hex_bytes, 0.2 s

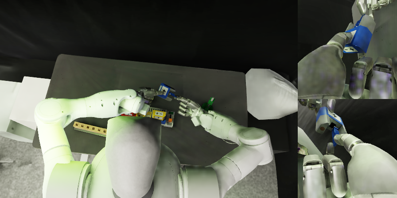R 162 1058 406, -86 -45 25, 36 -87 -33, 9, tips -46 -82 194, -44 -98 193, -29 -73 101, -9 -77 96, 10 -85 87. L 76 1019 415, 94 33 7, -33 86 39, 29, tips -45 78 195, -46 117 196, -23 80 98, -2 81 92, 15 86 84. Camera 1199, 1 94 35, 100 -1 0

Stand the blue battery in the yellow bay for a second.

81080683D87D82F863FFF8008008008008008008008008008008008008008008007FA7FD8008027FC808FFF800800800800800800800800800800800800800800800
